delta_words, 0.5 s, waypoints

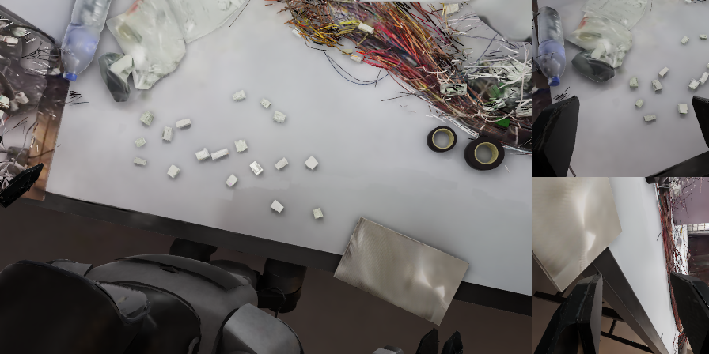R 194 630 -233, 45 45 77, 39 -88 28, 47. L -458 466 59, 41 58 70, 86 0 -50, 80. Camera 713, -16 99 5, 99 16 0

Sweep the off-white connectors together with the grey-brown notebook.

R left 71 down 72 near 20 tipaway 2 ccw 13 tipright 13 close 4 L right 0
